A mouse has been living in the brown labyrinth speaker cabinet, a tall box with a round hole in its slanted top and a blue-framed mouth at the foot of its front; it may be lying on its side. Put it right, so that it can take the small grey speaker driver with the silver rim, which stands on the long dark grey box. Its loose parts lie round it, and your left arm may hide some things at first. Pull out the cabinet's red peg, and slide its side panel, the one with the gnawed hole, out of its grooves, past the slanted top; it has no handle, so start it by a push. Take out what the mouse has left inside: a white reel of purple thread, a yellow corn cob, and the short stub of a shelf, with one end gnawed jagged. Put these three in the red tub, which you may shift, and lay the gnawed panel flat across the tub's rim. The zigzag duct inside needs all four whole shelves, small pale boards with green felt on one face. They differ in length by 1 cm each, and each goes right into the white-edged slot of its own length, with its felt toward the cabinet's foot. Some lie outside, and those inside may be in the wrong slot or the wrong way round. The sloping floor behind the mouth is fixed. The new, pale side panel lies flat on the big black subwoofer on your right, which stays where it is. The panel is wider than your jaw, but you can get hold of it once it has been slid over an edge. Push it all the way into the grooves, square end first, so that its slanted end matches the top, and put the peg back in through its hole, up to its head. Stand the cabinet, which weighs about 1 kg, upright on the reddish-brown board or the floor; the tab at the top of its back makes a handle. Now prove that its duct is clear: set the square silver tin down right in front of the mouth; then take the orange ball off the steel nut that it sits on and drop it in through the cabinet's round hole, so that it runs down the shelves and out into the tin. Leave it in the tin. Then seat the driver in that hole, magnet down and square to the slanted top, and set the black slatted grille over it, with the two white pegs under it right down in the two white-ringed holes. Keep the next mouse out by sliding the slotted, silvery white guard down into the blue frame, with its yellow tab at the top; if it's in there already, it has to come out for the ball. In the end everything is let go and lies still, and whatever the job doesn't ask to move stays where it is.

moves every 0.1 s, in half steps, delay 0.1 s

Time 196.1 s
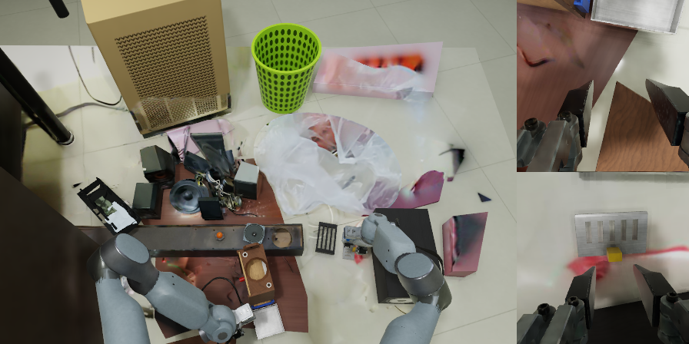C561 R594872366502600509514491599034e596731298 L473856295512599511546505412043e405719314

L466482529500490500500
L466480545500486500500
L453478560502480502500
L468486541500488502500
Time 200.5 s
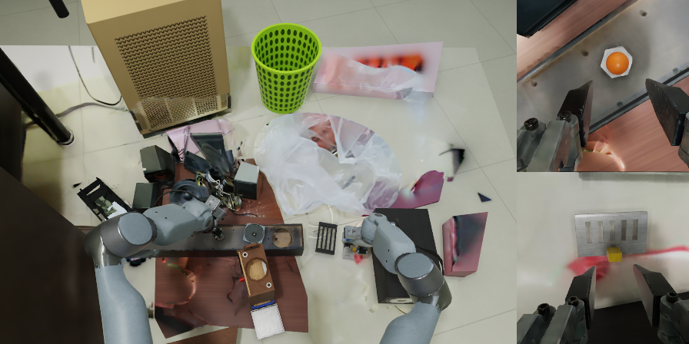C561 R594872366502600509514491599034e595731298 L454845374509598515585500447043e415698320

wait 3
R500518502498502500500 L502516504
R498536504 L503534508
R500548504498502500500 L505546506
R506548503 L505546508
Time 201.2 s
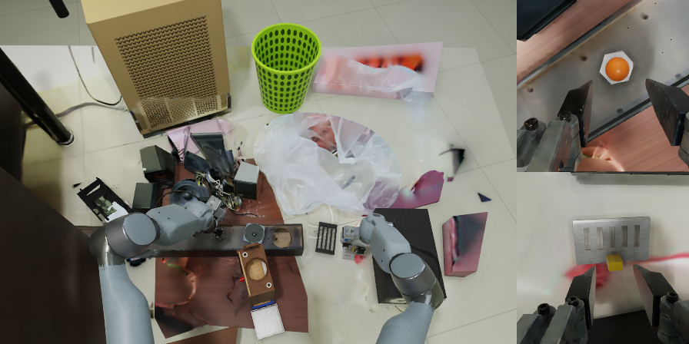C561 R592878367501600508514492599034e592736299 L454850375509598515585500447043e417701321

R509528505500504500472 L505544510
R508510501500502500472 L505542510
R508498503500502500480 L503526506500500500471
R504500502500500498493 L502510502500500500471
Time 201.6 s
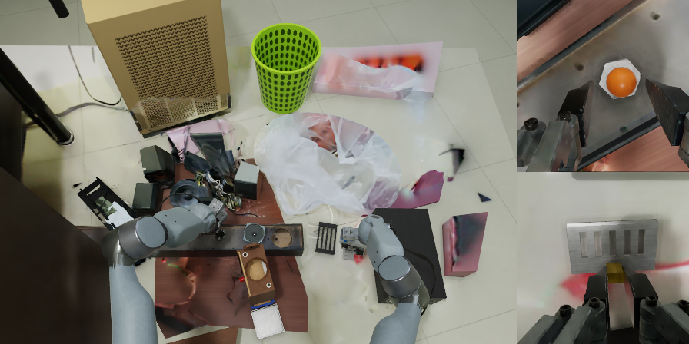C561 R593881367501600507516493598014e587741299 L455857376509599515585500447036e420708321

R502500500500500498493 L502500502500500500478
R500500500500500500493 L502500500500500500491
L502500500500500500491
L502500500500500500491
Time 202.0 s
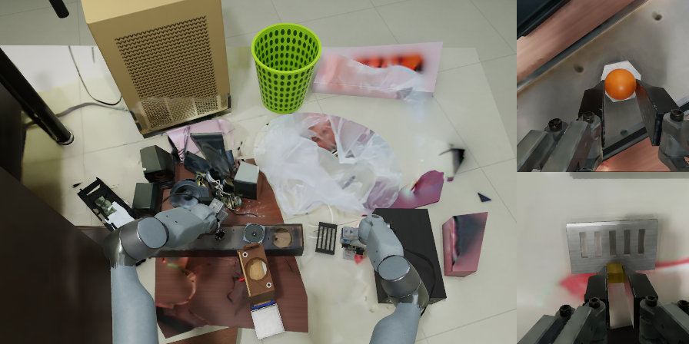C561 R593881368501600507516493598014e588740299 L455857377509598515585500447024e420708321

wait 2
R493486489500510500490
R482474478498520500490
R468476475498522502490 L499472490500502498490
R460488479500522504490 L498444482500506498490
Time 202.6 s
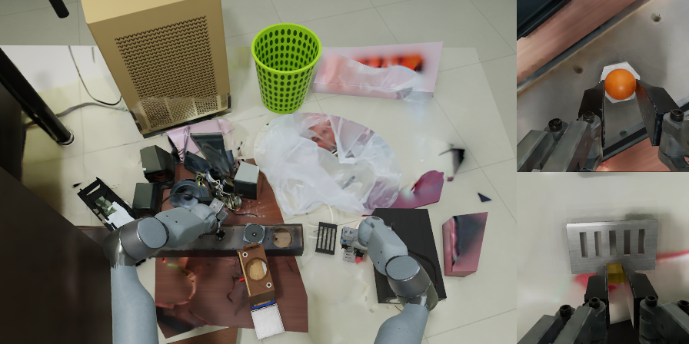C561 R592878364503600506528493596014e592737298 L456856376509599514584500446024e419706321

R464498475498522504490 L494426482502506498490
R481498486498512502490 L495454488
R481496488500512502490 L493464470502508498490
R482498481500520502490 L492458455502514498490e477442486
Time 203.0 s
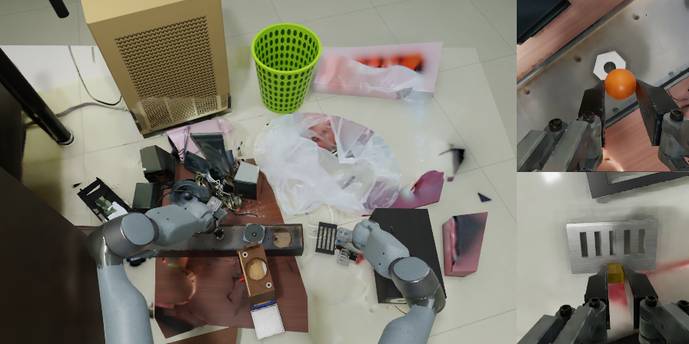C561 R587878360502600505539494592014e595735297 L456845373512598515582499442024e414696319

R474498474498522502490 L489446445502516496490e470430481
R478500482498514502490 L492464461502512498490
R478500482498514502490 L492464461502510498490
R480500478498520500490 L500454454502514496490
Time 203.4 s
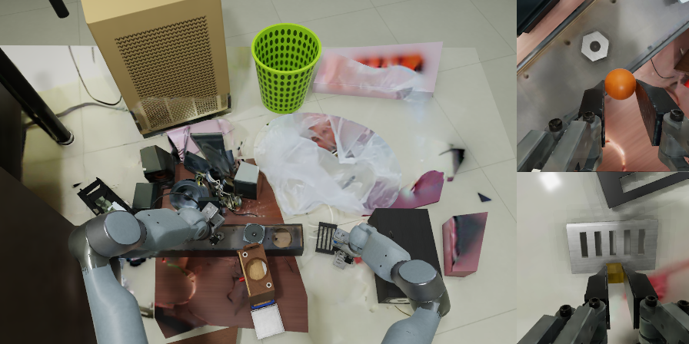C561 R583878356502600504551496586014e598735295 L455837364515598516576499435024e410686316

R473500472498522502490 L499442448502516496490
R478500480498514502490 L501462462502510498490
R482500481498514502490 L507462463502508498490
R480500480500518502490 L510452459502512496490
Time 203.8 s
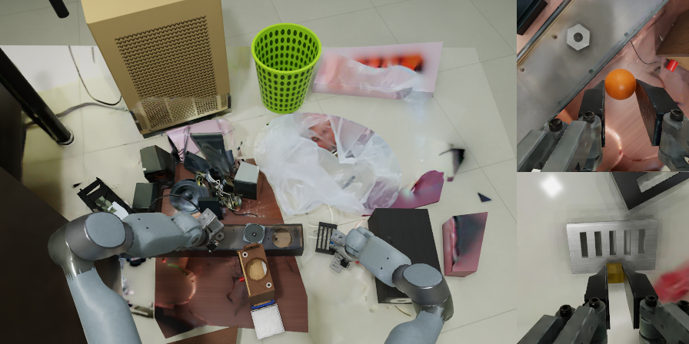C561 R580878352502600503561497579014e600736293 L455828357518597516570499429024e405677312

R475500472498522502490 L516440454502514496490
R480500480498514502490e501488506 L509462469502508498490
R478500484500514502490e499484510 L515462471502508498490
R484496483500516498490 L519452464502512496490
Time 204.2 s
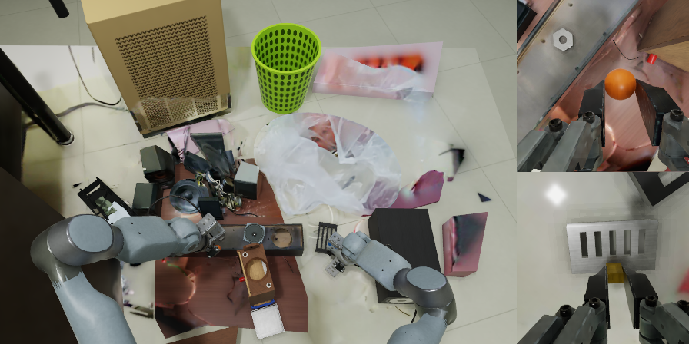C561 R576879348501600502571498570014e601736291 L458819350521596516565499424024e403669308

R476496474498520500490 L527440459504514496490
R482498481498514502490 L515462471502508498490
R484502483498512502490e495490510 L523468470502510498490
R487504485498514500490e493486515 L535464467502514496490
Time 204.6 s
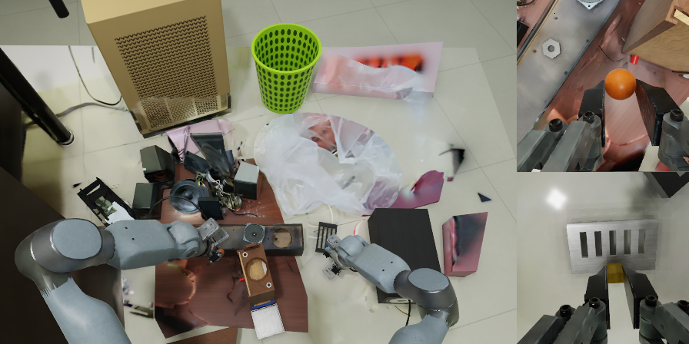C561 R572879343500600500580500560014e602736291 L463810344524596516558499419024e401663304

R487504485500512498490 L549456460502516496490
R489502491500508500490 L536470473502510496490
R493506493e489490515 L542482476502512496490
R500510498e482484524 L556488475504516496490
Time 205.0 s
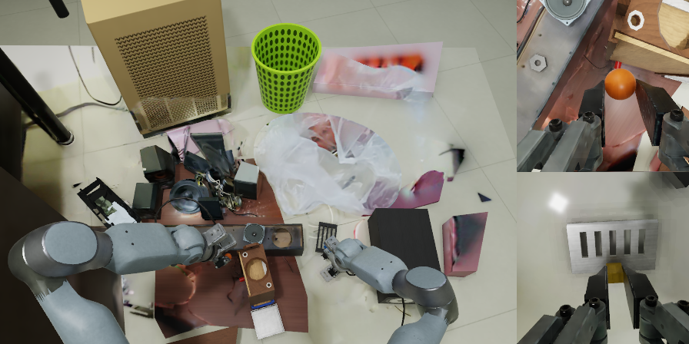C561 R569880341499600500584501555014e601735292 L470804338528595515551498414024e402659302

R507510505 L572486470506520495490
R509506505 L548492476502514496490
R504502504 L544496480502512496490
Re484480524 L545500484502510496490
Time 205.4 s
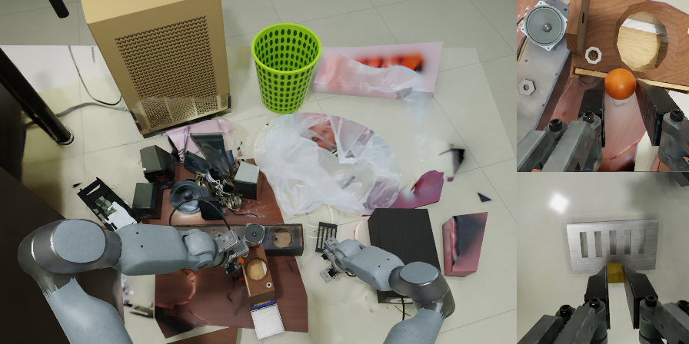C561 R570881342500600500583500556014e598733295 L481802334532594514542499409024e406659304

Re478476528 L549498482502512498490
L539500484502510498490
R504500500 L533498487502508498490
L525500490500506498490
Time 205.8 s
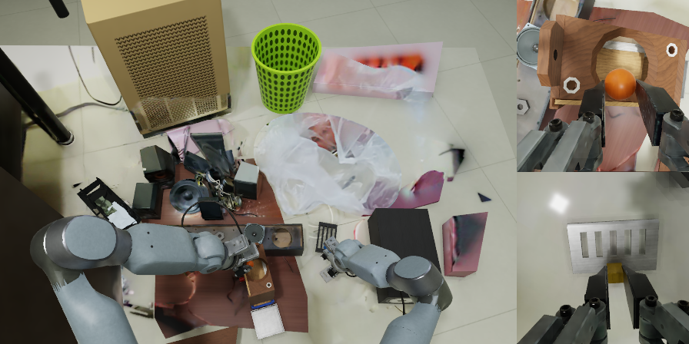C561 R570882342500600500583500556014e596730299 L489802331534593513536500407024e410660306

Re484482520 L517500492
R504500500500500498519e484482520 L508500497
R504500498500498498519
R502498498500498500516
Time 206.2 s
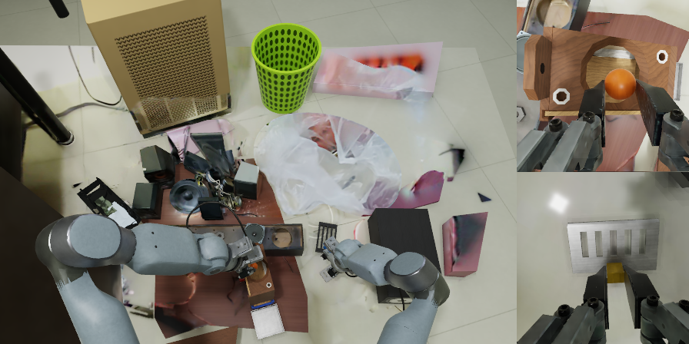C561 R570882341500600500583500555026e594729300 L491802330535593512534500406024e411660307

R500498502500500500505
R502498502
R504498504
R502498502
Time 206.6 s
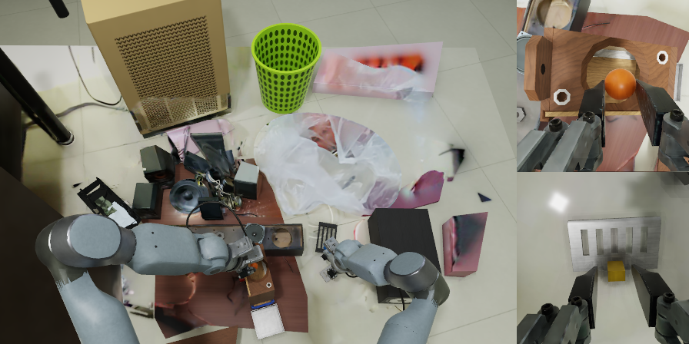C561 R570882341500600500583500556031e595729299 L491802331535593512534500406024e411660307

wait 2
R502496502513500509500
R502496500528500518500
R507496489532500521500
R498500482528500522500
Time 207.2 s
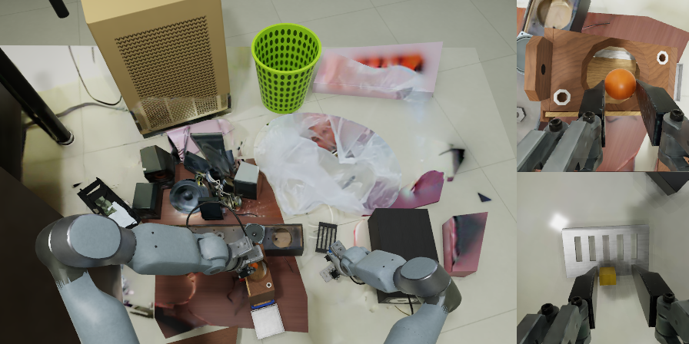C561 R571881343491598517583499556031e602728294 L491802331535593512534500406024e411660307

R497502484528500522500
R499500488530500521500
R503500486530500521500
R505502486530500521500
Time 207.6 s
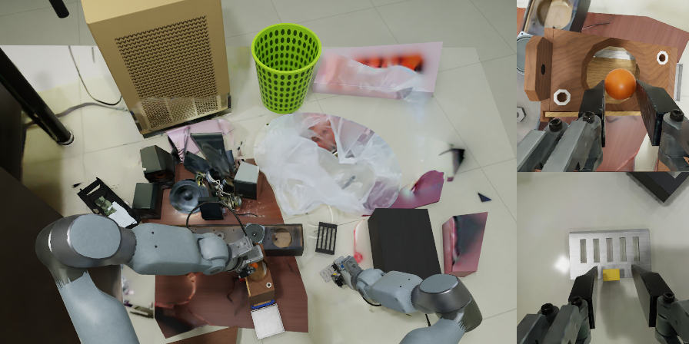C561 R570880342475589538583499556031e610731285 L491802331535593512534500406024e411660307

R505504486530500521500
R509504487530500519500
R509504487530500519500
R509504489530500519500e501558448
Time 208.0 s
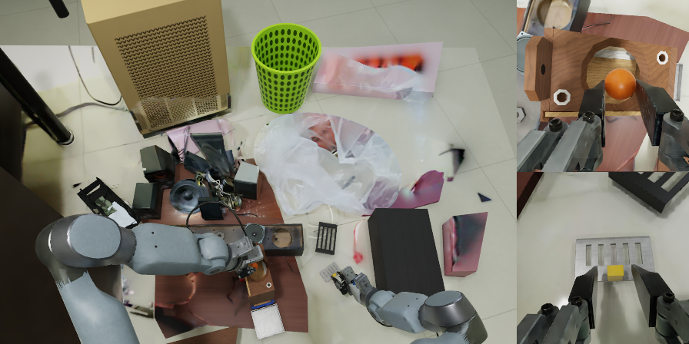C561 R569879342462573557583500556031e612738276 L491802331535593512534500406024e411660307

R511506489530502519500e497566442
R513504491530504519500
R511508491517502511500
R507508493
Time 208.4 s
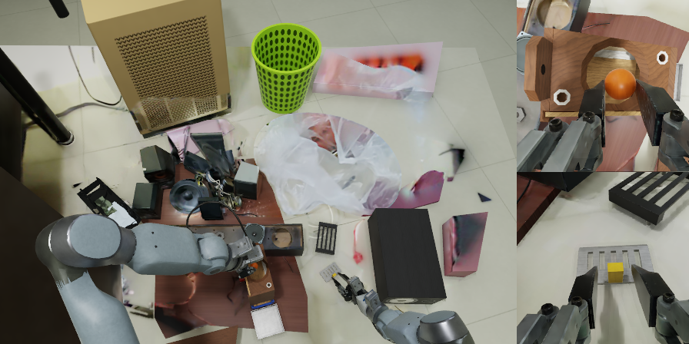C561 R570880339454556569583500555031e611748269 L491802331535593512534500406024e411660307

R504500504
R500498504
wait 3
R497504506 L504526500
R495508510 L510550501
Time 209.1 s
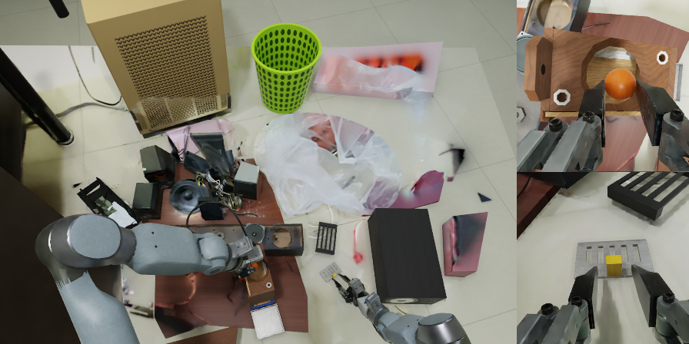C561 R571880340454556569584500555031e610750268 L492803331535593513534500406024e413662308

R493512511 L510566499
R495514509e498518480 L510566501
R496510504498502498475e502512478 L504542500500500500515
R502502502500504500475 L498516500500500500515
